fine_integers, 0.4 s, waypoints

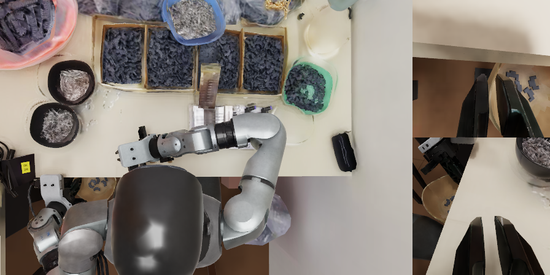R 110 115 66, -20 81 -55, 97 24 0, 10. L 33 249 -64, 59 -21 -78, 3 -96 28, 8. Camera 144 3 857, 2 -12 -99, 3 -99 12
10966,11472,6564,-13922,-17760,-7441,1016,3286,24887,-6368,27328,1670,8849,816

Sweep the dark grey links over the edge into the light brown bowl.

10928,9926,6818,-14120,-17630,-7533,1052,1859,25335,-6439,27288,1416,8809,0
